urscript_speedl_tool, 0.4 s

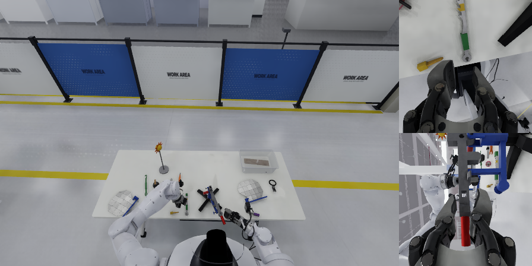R 173 1171 467, -78 4 63, 4 100 -1, 31. L -108 1235 539, 26 97 5, 96 -25 -6, 27. Camera 1323, 0 71 70, 100 0 0

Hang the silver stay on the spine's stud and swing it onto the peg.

speedl(in_tool([0.000, 0.000, 0.000, 0.00, 0.00, 0.00]), a=5) # right
rq_move(188) # right
speedl(in_tool([0.039, 0.011, 0.073, 0.56, -0.08, -0.26]), a=5) # left
rq_move(197) # left
